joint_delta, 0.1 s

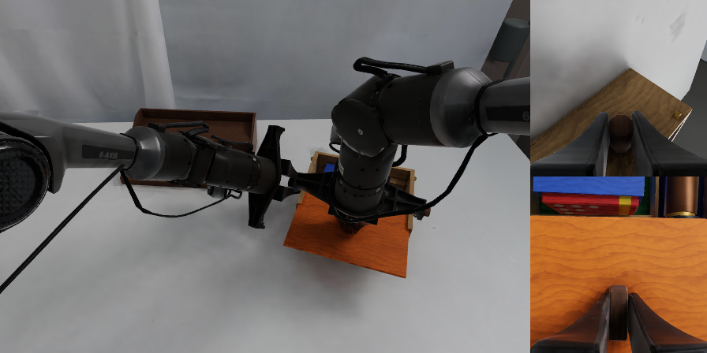R joints 15 111 -75 -16 51 58, 362 -128 85, 25 -8 -97, -32 -95 0, 12. L joints -21 134 -88 -89 22 -10, 472 -50 54, 44 -66 -61, 67 -21 71, 16. Camera 16 -10 485, 74 1 -67, 1 -100 -1

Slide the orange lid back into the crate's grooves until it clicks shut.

R463537439509512451488 L501501501495511509484
